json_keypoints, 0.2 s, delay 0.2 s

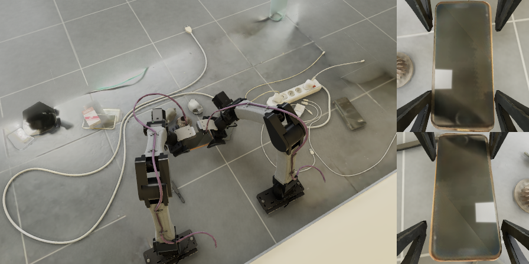R 353 -75 85, 6 64 -77, 99 -11 -1, 89. L 363 27 94, -5 -55 -83, -100 10 0, 72. Camera -93 178 1090, 43 -20 -88, -43 -90 0
{"right": {"points": [345.2, -151.5, 177.5, 298.2, -68.8, 86.2, 406.8, -80.9, 84.8]}, "left": {"points": [369.5, 93.1, 193.7, 317.1, 31.1, 94.0, 408.8, 22.1, 94.0]}}

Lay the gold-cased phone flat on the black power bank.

{"right": {"points": [344.5, -151.8, 180.0, 298.1, -68.9, 88.5, 407.1, -80.9, 88.0]}, "left": {"points": [371.0, 94.5, 194.6, 339.5, 30.4, 94.7, 391.1, 25.6, 95.0]}}
